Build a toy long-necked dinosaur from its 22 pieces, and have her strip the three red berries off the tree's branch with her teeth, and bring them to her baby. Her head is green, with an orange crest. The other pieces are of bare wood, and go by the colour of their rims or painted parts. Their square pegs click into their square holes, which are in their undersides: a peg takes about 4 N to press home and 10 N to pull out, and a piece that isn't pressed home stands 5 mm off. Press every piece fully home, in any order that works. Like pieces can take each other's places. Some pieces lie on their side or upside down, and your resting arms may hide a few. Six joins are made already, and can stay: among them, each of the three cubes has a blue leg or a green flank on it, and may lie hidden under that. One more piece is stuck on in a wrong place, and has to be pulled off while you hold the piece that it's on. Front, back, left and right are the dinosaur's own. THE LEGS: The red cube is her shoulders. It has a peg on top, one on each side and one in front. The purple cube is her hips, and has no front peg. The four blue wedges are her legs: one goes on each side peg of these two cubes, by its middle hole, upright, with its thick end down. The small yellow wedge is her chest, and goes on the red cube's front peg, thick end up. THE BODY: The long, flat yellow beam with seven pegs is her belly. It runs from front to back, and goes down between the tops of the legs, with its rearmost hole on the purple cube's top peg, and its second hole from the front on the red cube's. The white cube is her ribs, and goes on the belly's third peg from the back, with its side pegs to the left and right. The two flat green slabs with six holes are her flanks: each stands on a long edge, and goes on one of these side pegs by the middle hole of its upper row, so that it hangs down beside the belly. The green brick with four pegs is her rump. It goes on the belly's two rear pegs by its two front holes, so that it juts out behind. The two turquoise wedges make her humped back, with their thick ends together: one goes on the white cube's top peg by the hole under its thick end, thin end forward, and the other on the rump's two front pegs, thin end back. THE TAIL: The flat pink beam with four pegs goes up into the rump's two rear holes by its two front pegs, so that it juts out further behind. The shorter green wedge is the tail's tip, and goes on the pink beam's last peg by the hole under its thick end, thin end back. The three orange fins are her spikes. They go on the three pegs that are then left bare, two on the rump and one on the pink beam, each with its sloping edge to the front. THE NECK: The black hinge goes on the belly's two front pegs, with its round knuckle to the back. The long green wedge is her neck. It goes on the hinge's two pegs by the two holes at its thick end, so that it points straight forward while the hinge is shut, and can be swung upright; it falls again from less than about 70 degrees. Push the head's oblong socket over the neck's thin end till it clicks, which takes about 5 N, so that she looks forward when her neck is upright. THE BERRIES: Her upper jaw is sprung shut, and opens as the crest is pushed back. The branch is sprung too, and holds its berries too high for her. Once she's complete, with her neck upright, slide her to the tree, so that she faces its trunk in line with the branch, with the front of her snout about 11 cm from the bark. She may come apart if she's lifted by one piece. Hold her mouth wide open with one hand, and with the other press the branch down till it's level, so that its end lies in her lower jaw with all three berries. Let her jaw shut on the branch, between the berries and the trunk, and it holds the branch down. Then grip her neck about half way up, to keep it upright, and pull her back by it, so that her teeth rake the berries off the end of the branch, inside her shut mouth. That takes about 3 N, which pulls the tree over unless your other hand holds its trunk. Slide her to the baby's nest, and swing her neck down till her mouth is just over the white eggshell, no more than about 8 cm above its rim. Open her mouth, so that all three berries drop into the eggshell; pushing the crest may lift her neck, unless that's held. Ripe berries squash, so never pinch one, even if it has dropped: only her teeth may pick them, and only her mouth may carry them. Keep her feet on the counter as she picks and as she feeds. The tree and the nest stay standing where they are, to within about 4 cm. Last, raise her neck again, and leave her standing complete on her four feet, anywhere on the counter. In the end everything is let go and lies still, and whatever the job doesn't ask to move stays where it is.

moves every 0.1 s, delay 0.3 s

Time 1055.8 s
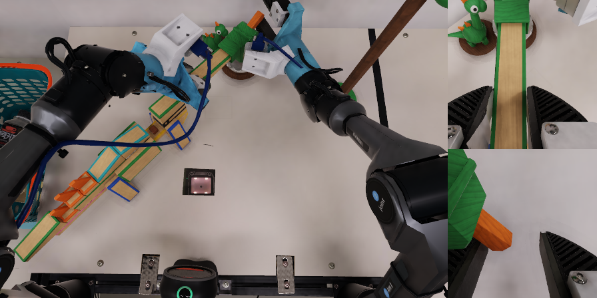C573 R519640368462515591509402520049 L487646330534584542574503433034

R510481467500500507500 L499493500
R508481471499500507500 L499494500
R504479471497500512500 L494484495
R502476469494500517500 L488473489
R499478470493500519500 L481464483502498499500
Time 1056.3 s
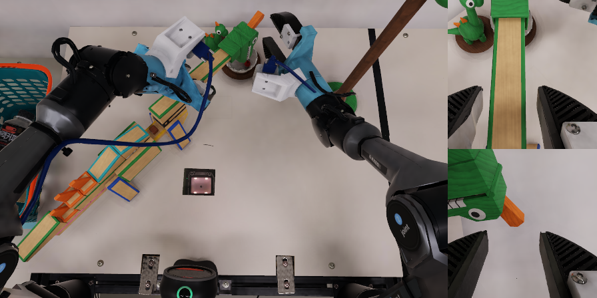C573 R524638355462517591514404524049 L487648329534585541574503432053

R498481473492500518500 L475461480502496499500
R497487477493500514500 L474465481501495500500
R496490479493500513500 L471469481501492499500
R496491480493500513500 L468470480502490499500
R497491480492500514500 L465470480503489499500
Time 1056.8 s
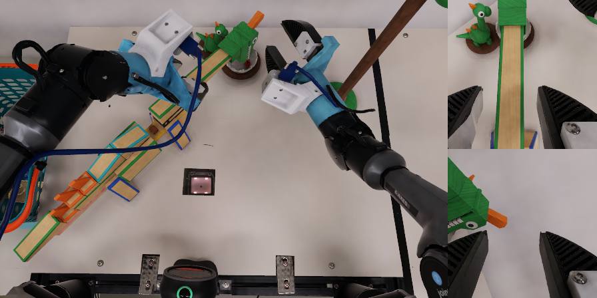C573 R525629343460515590537413531049 L482635325535583545575504434053

R498494487495500509500 L474479486502492499500
R498495488495500509500 L473480486503491499500
R496495486494500510500 L469479483503489499500
R496493483493500512500 L464475481504486498500
R497495488495500509500 L472480486503489499500
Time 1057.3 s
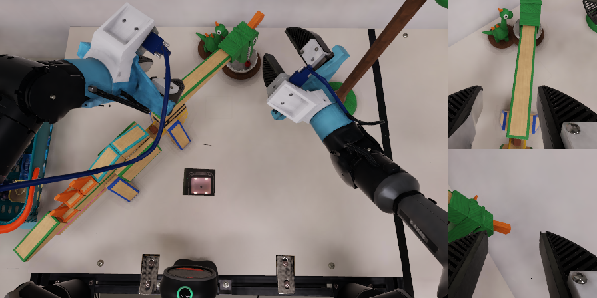C573 R524625337458516589551423538049 L473624319531580552582506442053

R497495489495500509500 L471482486503488498500
R497496487494500511500 L466482484504487498500
R496495486493501513500 L462481482505485498500
R496495486492501514500 L459479481506484498500
R496495486491501515500 L457480481506482498500
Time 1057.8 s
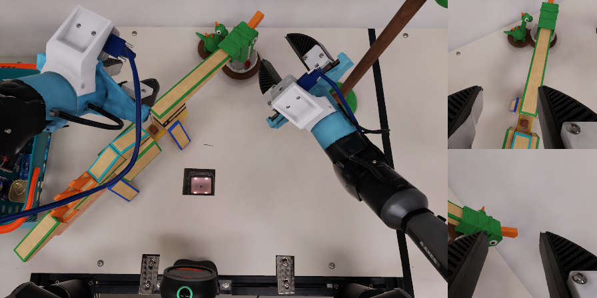C573 R522622331456516588563436543049 L463616314525576560589506455053

R497496488492501513500 L462483483505484498500
R497497488492501514500 L462484483505484497500
R496497488492501514500 L460483482506483497500
R496498490492501513500 L462484482505484498500
R496498491492501513500 L461482482505484498500
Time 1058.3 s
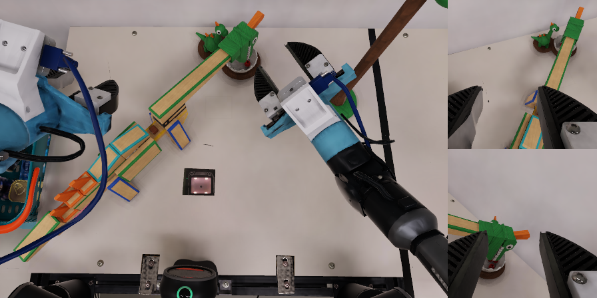C573 R521619326454517587575455548049 L449607308514569571597506475053

R496499491492501514500 L460481481505483498500
R496500492492501514500 L461481481505484497500
R495500492491501516500 L472488486504488498500
R494501491489502518500 L483494491502493499500
R493502491488502519500 L491499495501496500500
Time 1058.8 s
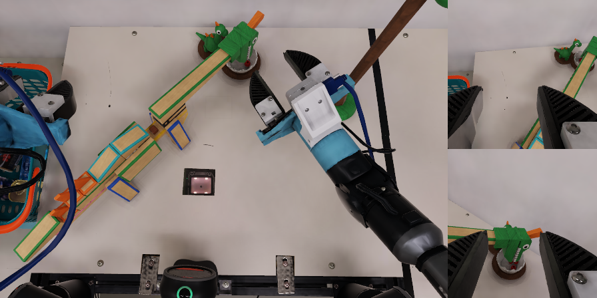C573 R519618321452517586584479551049 L435599302500562579600503497053

R492503492488502520500 L494501496
R492504494488502520500 L494501496
R492505496488502520500 L494500496
R492505497488502520500 L495500496
R491507498488502520500 L495500496
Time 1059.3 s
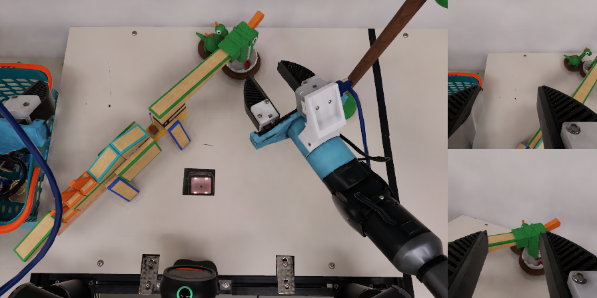C573 R516618318450518585587509549049 L433598301498561579600503501053

R490509500488502520500 L495500496
R490511502488502520500 L495500496
R490512503488502520500 L495500496
R489513504488502520500 L496500496
R489514505488502520500 L497500497
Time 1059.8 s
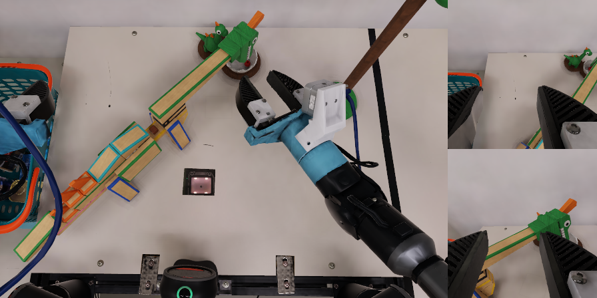C573 R512620317448518584581543541049 L433598301498561579600503501053

R489514507487502520500 L498501498
R489514508488502520500 L498501499
R488514509488502520500 L498501499
R487513511489502520500 L498500499
R486512512489502520500 L498500499
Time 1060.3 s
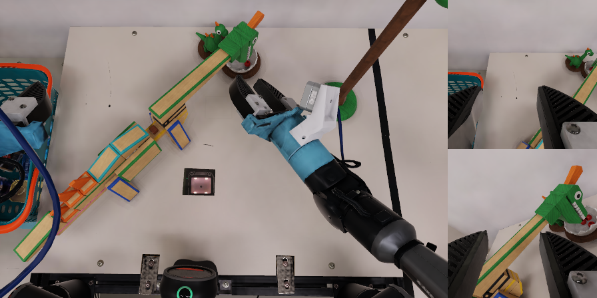C573 R509627319447519582565571526049 L432598301497561579600503502053

R486512513489502520500 L498500499
R486513513489502520500 L498500499
R487513513490502519500 L498500499
R488512512491501516500 L498500499
R489509511493500513500 L498500499
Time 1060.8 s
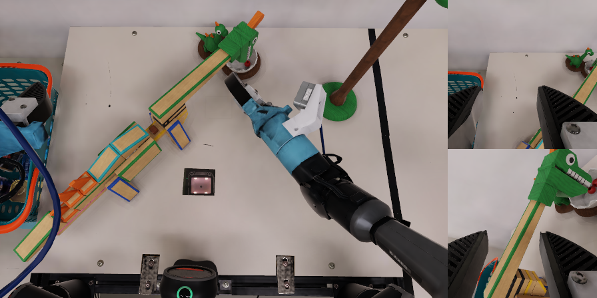C573 R505634323445519582542590507049 L432598301497561579600503502053

R492504508497499508500
R493503507498499506500
R494504507499500505500
R495505507498500505500
R495505507498500506500
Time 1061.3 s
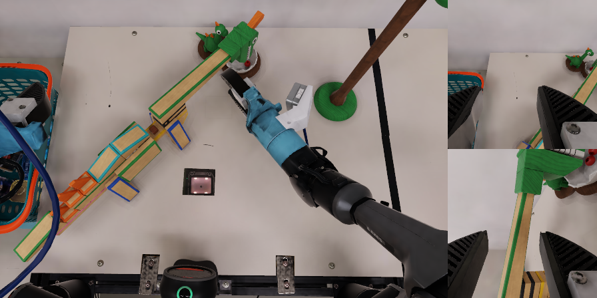C573 R501638326444519580525597494049 L432598300497561580600503502053

R494504508498500506500
R494504508498500505500
R496502506
R497500504
R498499503
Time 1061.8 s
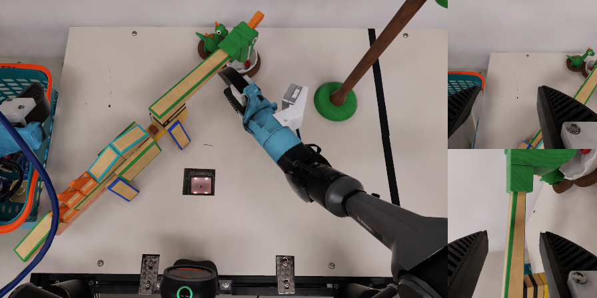C573 R500641328444519580516598488049 L431598300496561579600503502053

R498499502
R498500502
R498500502
R498500502
R498500502
R498500502
R499499502
R499499502
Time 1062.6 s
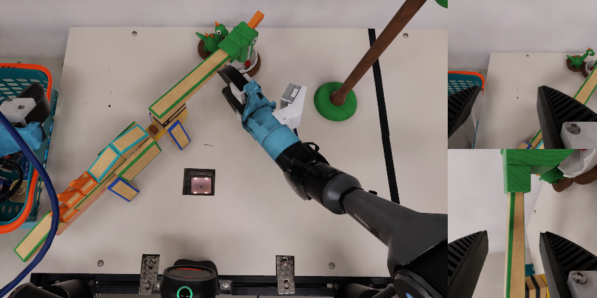C573 R500641328443519580514598487049 L431598300496561579600503502053

R500499502
hold
hold
hold
hold
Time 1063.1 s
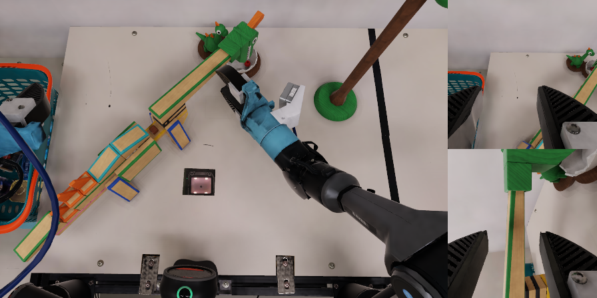C573 R499641329443519580515598488049 L431598300496561579600503502053

R493502513
R484504525501499500500
R485504524
R485506522
R485509522
R490505515498500499485
R495500505498500500485
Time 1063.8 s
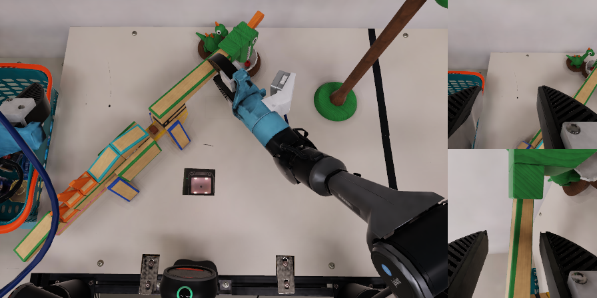C573 R494641336442516580515599491049 L431598300496561579600503502053

R498495499501500498492
R498491497504500497500
R498487497507500496500
R498483496508500495500
R497475494512500494500
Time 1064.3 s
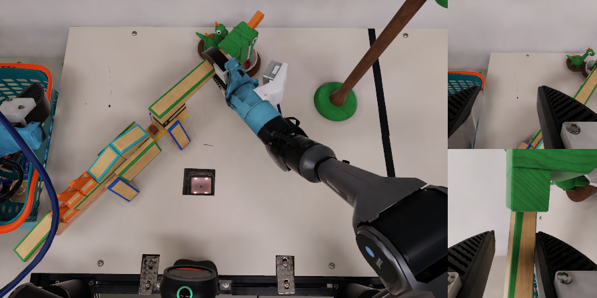C573 R492642340442517580518598492036 L431598300496561579600503502053

R495467492516500493500
R493461491519499493500
R491458489521498494500
R490458487523497494500
R489458485523497495500
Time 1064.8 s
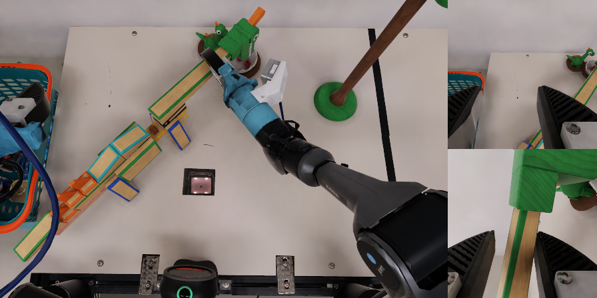C573 R491639339444513582529595505036 L431598300496561579600503502053

R487460483523497495495
R486461482522496494495
R485463480521496493500
R484465479520496492500
R483466478520496491500
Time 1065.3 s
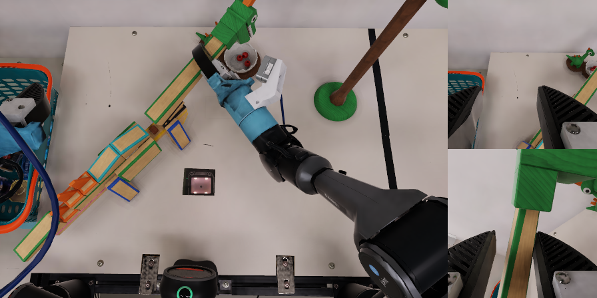C573 R488627336441496581540585533032 L431598300496561579600503502053

R482468477520496490500
R481471476519496489500
R480473475518497489500
R479475474517497488500
R479477474516498488500
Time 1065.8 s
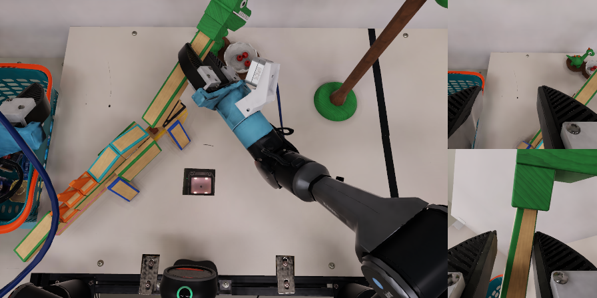C573 R484620331438487577550570552032 L431598300496561579600503502053

R480480474515498487500
R481483475514498487500
R481486475513498486500
R481489476512498485500
R481491476511498484500
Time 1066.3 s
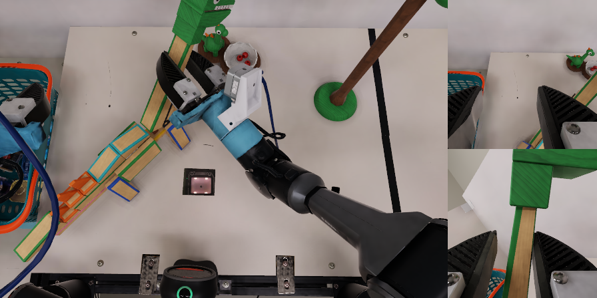C573 R476613323433483572559546566031 L431598300496561579600503502053

R480493477510498483500
R481495478508498482500
R483497480506498483500
R486498483504499486500
R489498486503499488500
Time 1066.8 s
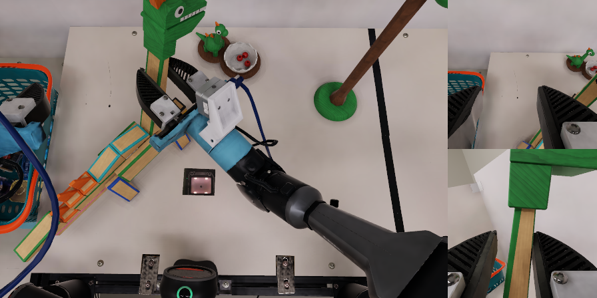C573 R469610315427487567565520574031 L431598300496561579600503502053

R491499488502499490500
R494499490501500493500
R494499490501500494500
R493499490501500493500
R493499490500499493500
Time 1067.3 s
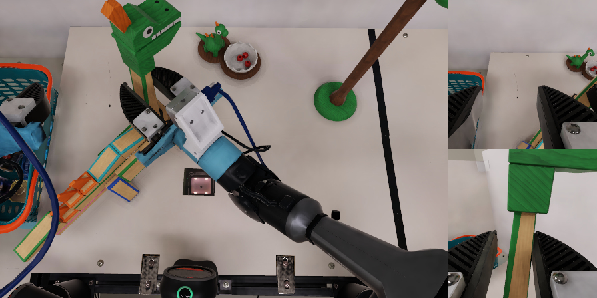C573 R465610310425496566566504575031 L431598300496561579600503502053

R495498492500499496500
R496497493
R498497494
R499497495
R499496495
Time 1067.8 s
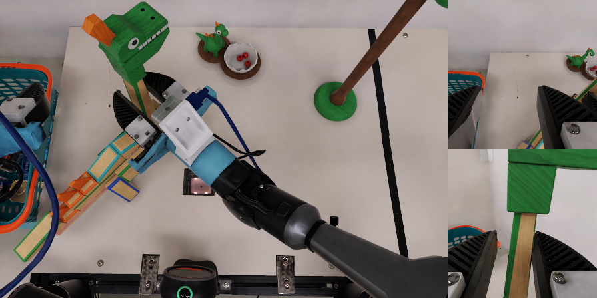C573 R462611308425500566566497575031 L431598300496561579600503502053

R499497495
R499497496
R499497496
R499497496
R499497496
R499496496
R499497496
R500497498
R500497498
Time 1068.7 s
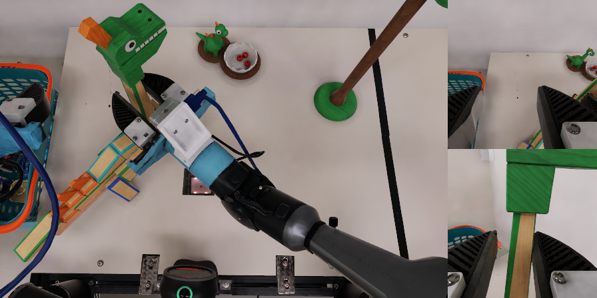C573 R462611307425501566566497575031 L431598300496561579600503502053

R500498499
R500497499
R500498499
R500498499
R501498499
R501498499
R500498499
R501498499
R502498501499500500513
R504498503499500500513
R512498495499500500507
R517499488
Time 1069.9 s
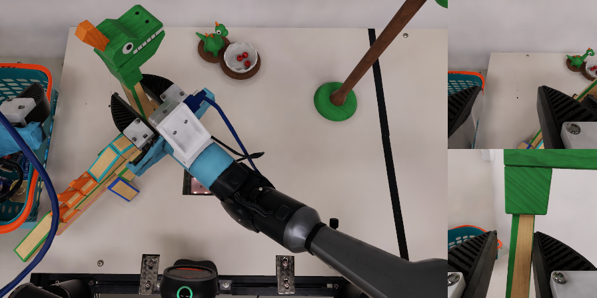C573 R462610307424501565565497576040 L431598300496561579600503502053

R516500489
R515502489
R513501490
R513500490
R512499491
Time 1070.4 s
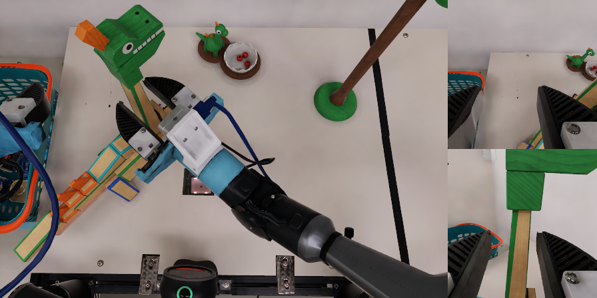C573 R467610303424502565565497576043 L431598300496561579600503502053

R511499492
R509499493
R508500493
R508500493
R508500494
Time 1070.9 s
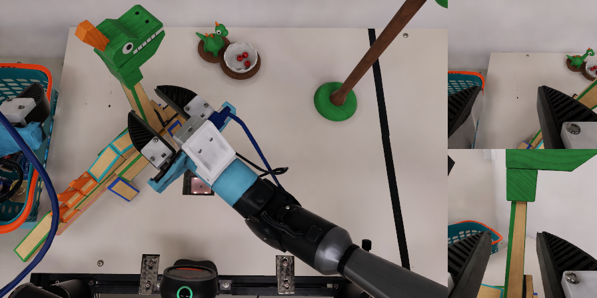C573 R471610300424502565565496576043 L431598300496561579600503502053

R506499496
R504499498
R503499499
R502500499
R502500499
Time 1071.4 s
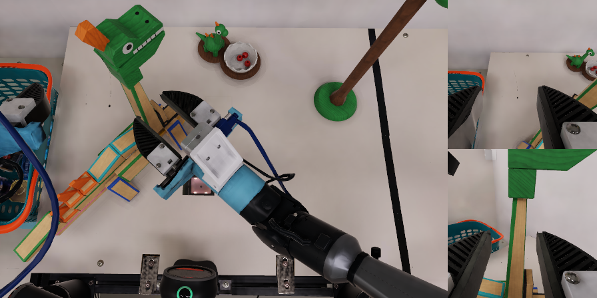C573 R472610299424502565565497576043 L431598300496561579600503502053

R503500499
R502500499
R502500499
R502500499
R502500499
R502500499
R502500500
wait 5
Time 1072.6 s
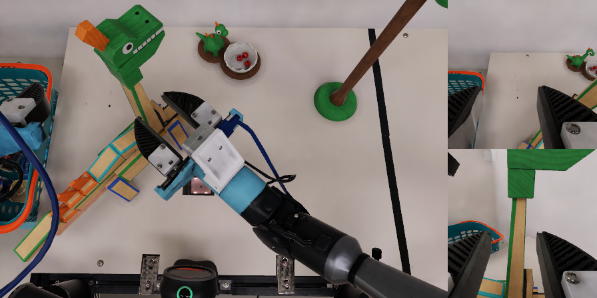C573 R473610298424501565565497576043 L431598300496561579600503502053

hold
hold
hold
hold
hold
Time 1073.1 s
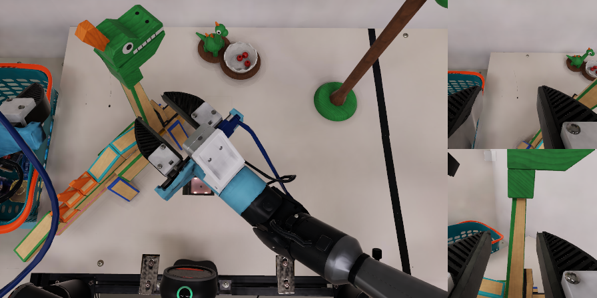C573 R473610298424501565565497576043 L431598300496561579600503502053

hold
hold
hold
hold
hold
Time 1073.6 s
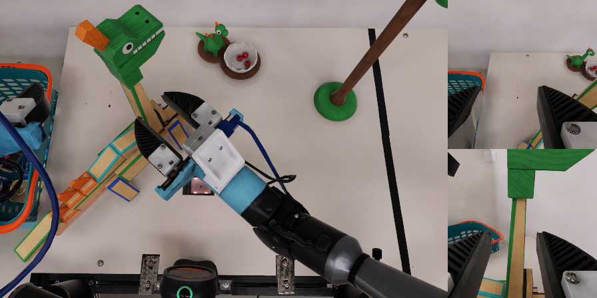C573 R473610298424501565565497576043 L431598300496561579600503502053

done
